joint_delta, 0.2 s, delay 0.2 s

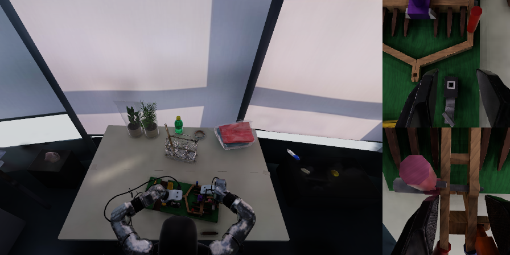R joints -80 -59 78 -1 12 54 74, 300 -181 80, 0 -2 -100, 99 -13 1, 44. L joints -65 55 -59 -10 -36 35 -53, 267 21 95, -2 -65 -76, -99 10 -6, 38. Camera -104 -17 1073, 69 -1 -73, 2 -100 3

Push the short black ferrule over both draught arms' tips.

R464479510486511503522508 L482498467644555387374501
